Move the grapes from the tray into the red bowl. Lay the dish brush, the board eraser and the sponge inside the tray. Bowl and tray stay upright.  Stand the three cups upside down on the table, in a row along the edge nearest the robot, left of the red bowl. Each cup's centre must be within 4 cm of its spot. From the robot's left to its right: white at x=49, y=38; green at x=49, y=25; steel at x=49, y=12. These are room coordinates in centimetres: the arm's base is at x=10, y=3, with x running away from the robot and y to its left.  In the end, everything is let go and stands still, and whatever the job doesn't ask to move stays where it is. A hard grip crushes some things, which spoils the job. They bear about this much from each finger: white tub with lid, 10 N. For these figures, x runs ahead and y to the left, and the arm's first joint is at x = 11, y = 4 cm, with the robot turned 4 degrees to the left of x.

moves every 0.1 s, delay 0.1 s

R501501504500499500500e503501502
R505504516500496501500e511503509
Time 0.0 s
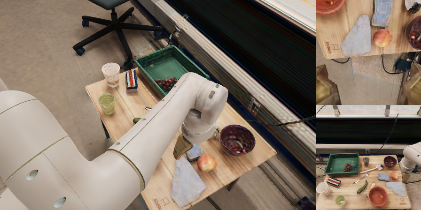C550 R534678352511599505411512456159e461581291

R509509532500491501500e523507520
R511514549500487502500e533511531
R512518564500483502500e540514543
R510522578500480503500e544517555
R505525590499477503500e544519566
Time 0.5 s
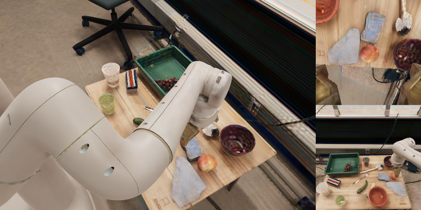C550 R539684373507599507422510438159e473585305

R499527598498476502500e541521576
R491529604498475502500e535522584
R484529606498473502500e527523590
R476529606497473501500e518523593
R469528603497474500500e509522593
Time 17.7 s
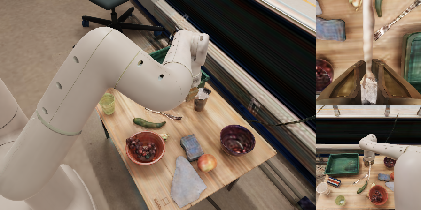C550 R532694419502600500542499409019e486587346

R495503525501485501490e503505517
R492504532501482501490e503507522
R491505536500479500490e503507526
R489506541500475500490e502509530
R486507545500473500490e502510533
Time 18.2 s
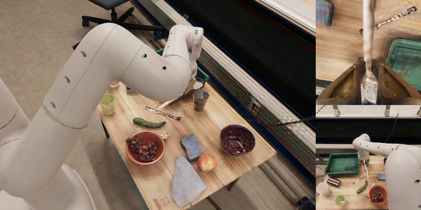C550 R528695433501600501570500429019e487590356

R483507547500472500490e500510534
R480508549501470500490e499510536
R479508549501470500490e497510537
R478508548500470500490e496511538
R476508548500470500490e495512538
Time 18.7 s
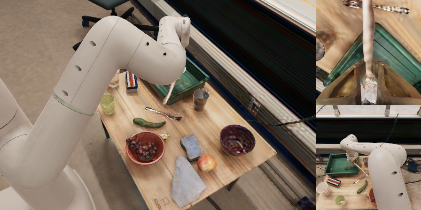C550 R519699456500600502597501476019e487595373

R475508545500471499490e493511536
R475507542500473499490e492510533
R475507539500475500490e492510531
R477507534500477499490e492509528
R481506528499480499490e492508524
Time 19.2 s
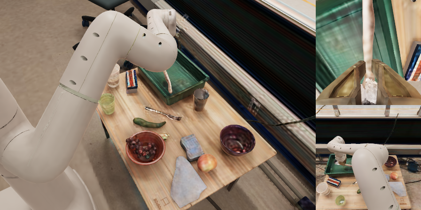C550 R507702477500600502596500527019e484600390

R483504523500485500490e493506520
R488503517500489500490e495504514
R493502510500494500490e497503508
R498501504e499501503
hold
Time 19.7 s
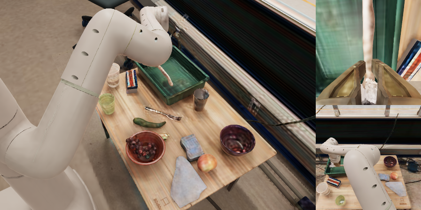C550 R501704486500600502588499547019e481603398

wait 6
R500523501e503511505
R500566501e507532514
R499579497e509539515
R497547494e505523508
R499512498
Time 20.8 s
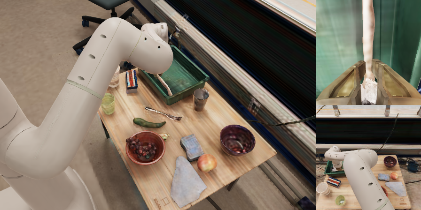C550 R501725486500600502588499548019e483612402

hold
hold
hold
R500499501500500500526
R500499500500500500526
R500500500500500500519
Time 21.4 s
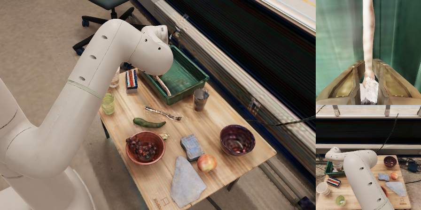C550 R501726486500600501588499547024e483614402

hold
R500481500
R500462500
R500451501
R500451501
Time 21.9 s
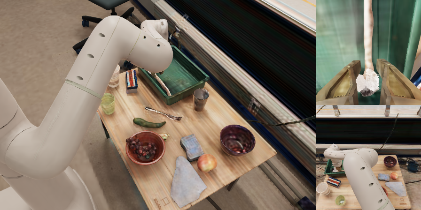C550 R501717486500600501588500547043e483609400

R497454486500506502500
R493457471500513504500
R494459462499515504500
R494458462499515504500
R497475479500508502500
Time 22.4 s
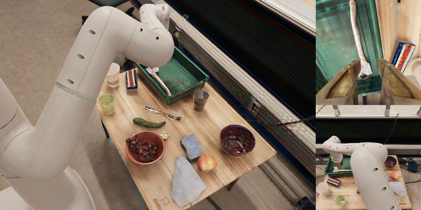C550 R498697476495600500594504533043e482596389

R501491494
hold
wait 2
R493505502e498499505
R477516507499498501500e491494516
R460529511498498502500e480488530
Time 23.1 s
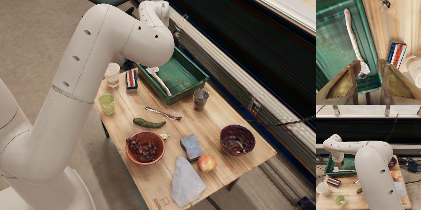C550 R495693471493600501596507527043e480591385

R449537511498499502500e471484539
R449538506498502502500e463481542
R457533501498505501500e459480540
R469525498499506499500e460481534
R479516497500506498500e466485525
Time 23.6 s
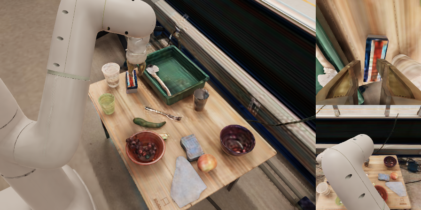C550 R472711474488599499597512522043e466583402

R489508498500505498500e477490515
R496502500e490496507
hold
hold
hold
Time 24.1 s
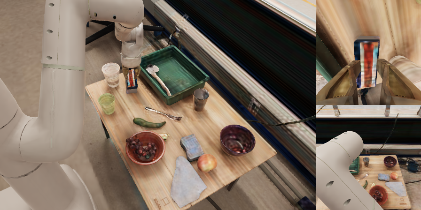C550 R468714473490599500598510516043e457579408

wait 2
R500500500500500500540
R500500500500500500540
R500500500500500500533
R500500500500500500514
hold
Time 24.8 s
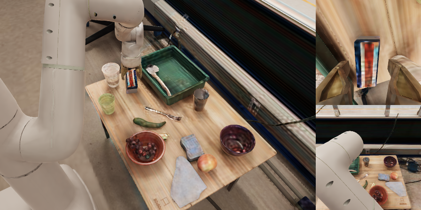C550 R468714473490599500598510516089e457580408

hold
hold
R499511503e499506508
R497532509500500498500e496517522
R495538509e495521527
R495523504e496512515
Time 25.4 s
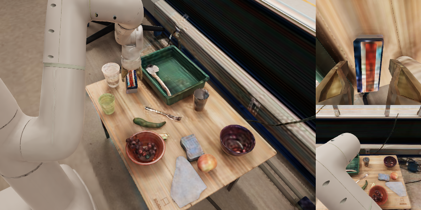C550 R468719475491600501598509516091e457582411

R500506501
hold
hold
hold
R500500501500500499460
R500500500500500499460
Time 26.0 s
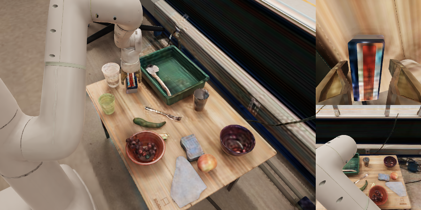C550 R466725476492600500598508516084e456585415

R499500499500500500460
R500500499500500500460
R500500500500500500460
R500500500500500500460
R500480488
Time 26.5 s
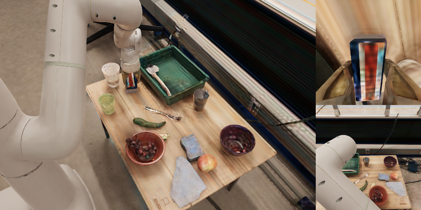C550 R466725476492600500598508516064e456584414

R500460476
R507446481501498499490
R512442490502495499490
R514442494502494499490
R516442495502495498490
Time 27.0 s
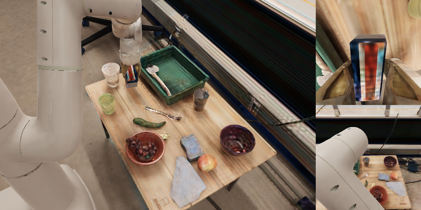C550 R469704468493600499597507522064e456572400

R516442496502495498490
R516441495502494498490
R510465497501497499490
R504488500
hold
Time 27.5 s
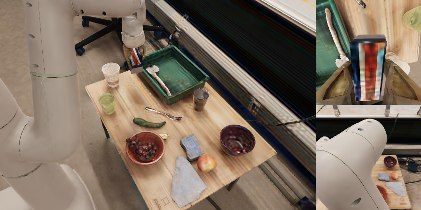C550 R476680466496600501595504530064e456564386

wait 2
R503502503e500502503
R510507511500501501490e502508513
R519515520500502503490e504516526
R531523528499503503490e505526539
R542530534500502502490e506536548
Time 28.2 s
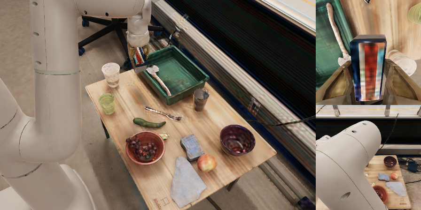C550 R481684472493600501596506529064e457569394

R548536538e506545552
R554540539500499499490e506554554
R555544537500497497490e505561553
R553545535500494495490e504565548
R546544533500491494490e503567542
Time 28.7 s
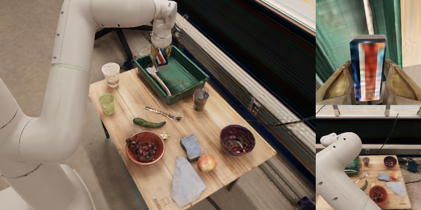C550 R507700493493600504594505532064e460593418

R536542530500490494490e501565534
R526539525499489494490e500560527
R517535521499488494490e499552520
R509528515499490496490e499540513
R504517509499494498490e500524507
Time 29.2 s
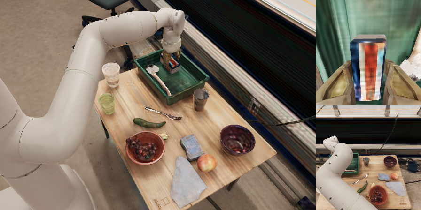C550 R521718508502600504586496551064e460622433

R502508503e500510503
R502503500
hold
hold
hold
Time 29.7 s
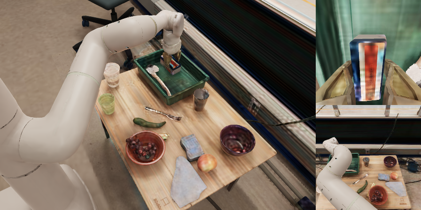C550 R521721509503600504584495554064e460628434

hold
R500499499500501500523
R500500499500501500523
R500500500500500499518
hold
R501481491
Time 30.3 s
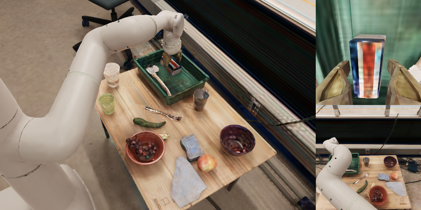C550 R522721509503600504584495554085e460628434

R503463480
R503452478
R501452479
R501453478
R501454477
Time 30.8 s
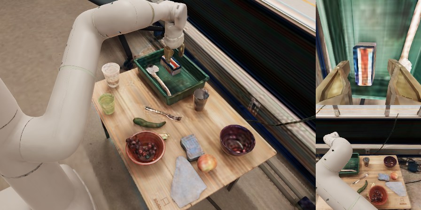C550 R523703498504600503584495554085e457607429

R501455477
R502454476
R502472486e503477482
R500490496e504492490
R497501500
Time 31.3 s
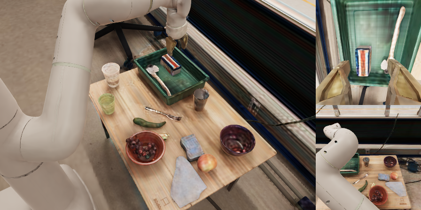C550 R525684489504600504584494554085e456591420

hold
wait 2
R507504487500501501500e506498493
R526513454499505502500e519492476
R546523409498509502500e534484452
R552530371498512504500e541477429
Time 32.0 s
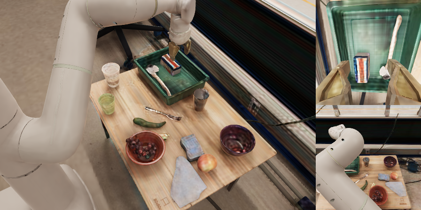C550 R530688476503600502586497551085e461589412

R541531349498512505500e540474413
R523530343499511504500e532472404
R502526352500508504500e520473403
R488519372500505503500e509477413
R482513403500504502500e501482431
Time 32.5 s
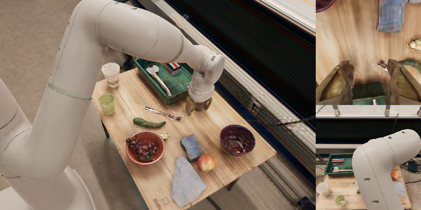C550 R543703410497600499593503537085e476578374

R486506442e498489457
R494502478e498496482
R499500497
hold
hold
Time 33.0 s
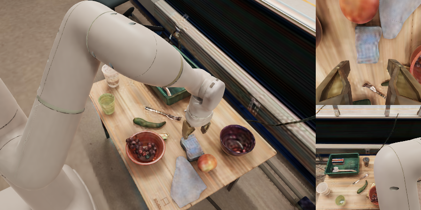C550 R538707383495600499594505534085e476573355

hold
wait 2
R500500500500500500518
R500500500500500500518
R500500500500500500509
Re501501495
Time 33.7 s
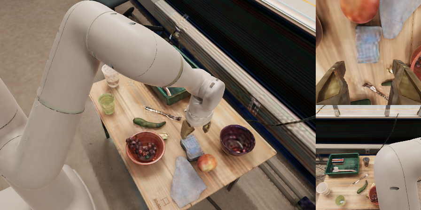C550 R538707383495600499594505534103e476573355

Re501501495
hold
hold
R500523501e509512509
R499566500500499500500e525534526
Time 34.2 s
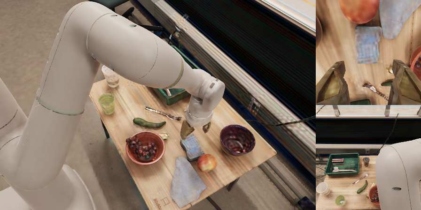C550 R538708383495600500594505534103e477574355

R494579496e529542530
R491547492498499502500e517526517
R496513496
R500502500
hold
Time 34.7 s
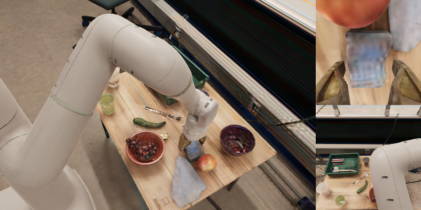C550 R537729383495600500594505535103e485584363

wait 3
R500500500500500500460
R500500500500500500460
R500500500500500500460
R500500500500500500460
R500500500500500500460
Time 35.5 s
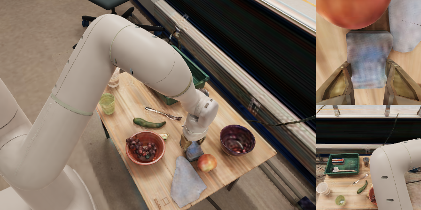C550 R537729382495600499594505535069e485585363

R500500500500500500460
R500500500500500500460
R497485518
R495470537
R492464548501498500490
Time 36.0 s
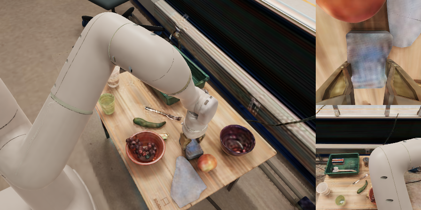C550 R536726386494600499594506534069e483583364

R488467547
R486469545500498499490
R486468546500497499490
R486468546501497499490e486487510
R486468546e487489509
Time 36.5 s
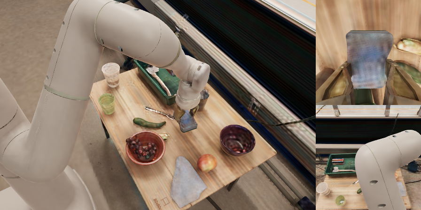C550 R530710409495600499593505537068e475575371

R485469546501497499490
R485469547500496499490
R486468546
R485469546501498499490
R485469546
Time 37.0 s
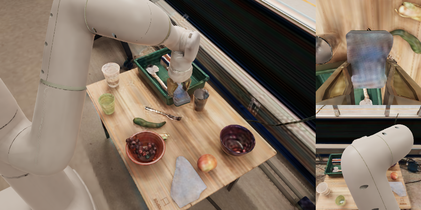C550 R523696430496600499592504540068e469571377

R485469545501498500490
R491481528
R497494509
R500499498
hold
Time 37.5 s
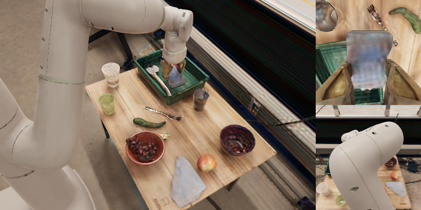C550 R518686446496600501591503542068e465570383

hold
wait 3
R501503505499499500490e502504505
R505513520499497499490e507515517
R508527539500495498490e514530530
R508542551499495499490e520545539
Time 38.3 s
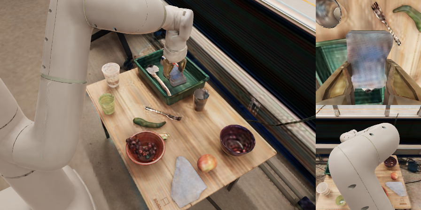C550 R520688451498600500590502544068e467574387

R509554554499495499490e524557542
R509563552500496500490e524565540
R508566543e523568533
R509563533500499501490e520565525
R507553522e515553516
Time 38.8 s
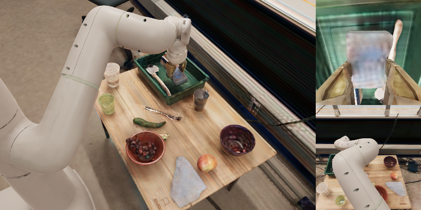C550 R525714477500600500586500550068e477601405

R505535511501501501490e509534508
R502516503e504514502
R502503500
hold
hold
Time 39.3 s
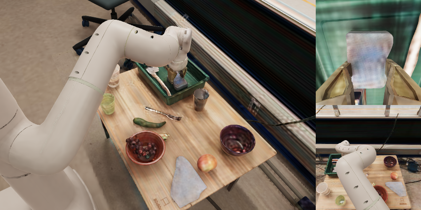C550 R526726481498600501587501550068e481614409

hold
R500500501500500500537
R500500501500500500537
R500500501500500500529
R500501500500500500509
R499480499
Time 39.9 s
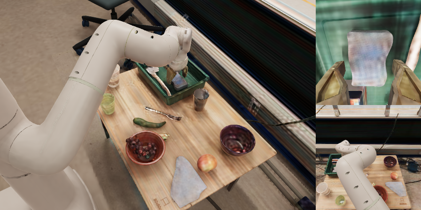C550 R526725482499600501587501550103e481613408

R498458499
R489457492508502502500
R480470482516504503500
R479473472518506504500
R480470473519506505500
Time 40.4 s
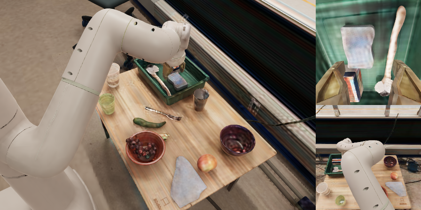C550 R520712477496599515589497546104e481598394

R479472473518506505500
R479474472518507504500
R479474473518506504500
R479474472518506504500
R479474472518506504500
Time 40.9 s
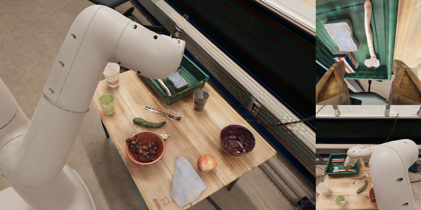C550 R508699466491587549594491534104e482582363

R479475472518506504500
R480476472518507505500
R479477472517506505500
R479477472517506504500
R479477472518507504500
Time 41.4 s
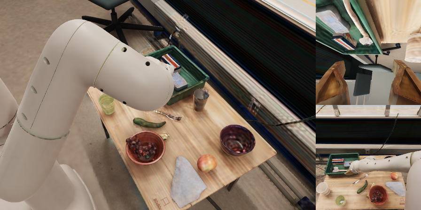C550 R495687454491565576597489520104e478578335

R479478471518507505500
R479479471518506505500
R480479471518506505500
R480479471518507505500
R479479471518507505500
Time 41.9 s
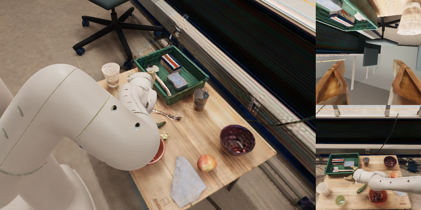C550 R483674441496535594600493507104e474584309

R478480472517506505500
R488489483510504504500
R497499494502502502500
hold
hold
